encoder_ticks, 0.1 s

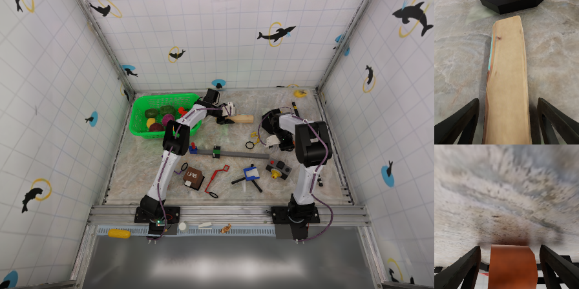R joints 9 115 72 -51 28 -81, 347 -335 14, 2 -48 -87, 100 1 1, 56. L joints -25 156 133 -32 42 63, 525 -49 24, 12 -78 -62, -96 6 -26, 55. Camera -177 1 945, 50 4 -87, 1 -100 -4
2149,3356,2872,1466,2367,1125,56,1766,3822,3558,1681,2524,2765,55

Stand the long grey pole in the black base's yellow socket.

2150,3352,2887,1439,2363,1126,56,1769,3816,3560,1666,2522,2772,56
